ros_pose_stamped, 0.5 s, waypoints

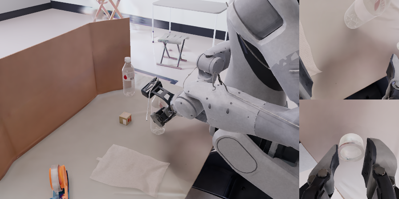R 227 -79 69, 1 15 -99, 95 -31 -4, 30. L 266 199 229, 64 -43 -64, -23 -90 37, 102. Camera -118 891 779, 46 -71 -53, -84 -54 0
right_pose: {position: {x: 0.2265, y: -0.0788, z: 0.0693}, orientation: {x: -0.808, y: -0.584, z: -0.047, w: 0.059}}
right_gripper: {position: 0.0299}
left_pose: {position: {x: 0.2660, y: 0.1987, z: 0.2294}, orientation: {x: 0.906, y: -0.038, z: 0.360, w: 0.220}}
left_gripper: {position: 0.1021}

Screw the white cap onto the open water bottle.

right_pose: {position: {x: 0.2880, y: -0.0504, z: 0.1856}, orientation: {x: -0.716, y: -0.585, z: -0.268, w: 0.271}}
right_gripper: {position: 0.0000}
left_pose: {position: {x: 0.3172, y: 0.1412, z: 0.2776}, orientation: {x: 0.853, y: -0.023, z: 0.198, w: 0.483}}
left_gripper: {position: 0.0579}
